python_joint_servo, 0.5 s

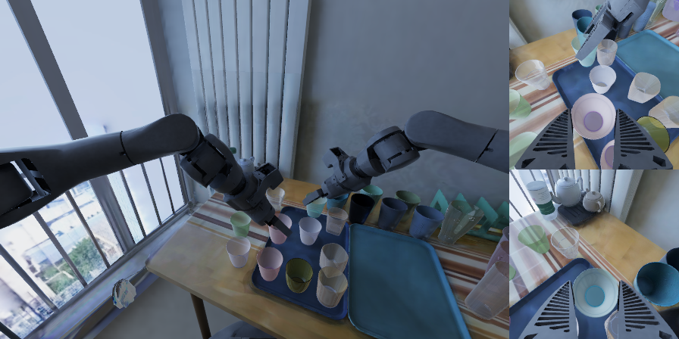R joints -1 -68 -70 -111 107 -55 -30, 467 -189 121, 52 24 -82, 42 -91 0, 79. L joints -1 49 72 -123 -108 61 34, 336 -42 130, 33 -47 -82, -82 -57 -1, 77. Base. Camera -118 26 580, 87 1 -50, 0 -100 0
right.servo_j([-0.021, -1.179, -1.220, -1.941, 1.873, -0.954, -0.531])
right.gripper.move(0.079)
left.servo_j([-0.010, 0.857, 1.263, -2.153, -1.882, 1.056, 0.588])
left.gripper.move(0.077)
base.move(0.000, 0.000, 0.000)

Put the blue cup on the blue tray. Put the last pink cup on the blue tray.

right.servo_j([-0.046, -1.184, -1.225, -1.943, 1.833, -0.927, -0.506])
right.gripper.move(0.076)
left.servo_j([0.035, 0.852, 1.276, -2.148, -1.812, 1.028, 0.563])
left.gripper.move(0.073)
